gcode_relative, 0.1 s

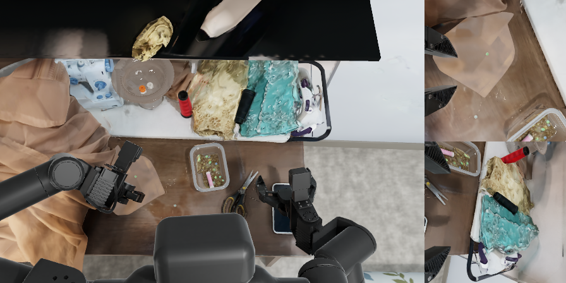R 363 -203 174, 79 17 -59, 19 -98 -4, 108. L 319 227 106, 22 -8 -97, -43 -90 -3, 48. Camera -8 -29 1223, 40 2 -91, 1 -100 -1

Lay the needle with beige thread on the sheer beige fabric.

T2 G91 G1 X-6.6 Y-0.5 Z1.4 A-0.1 B-0.2 C0.2 S48.4
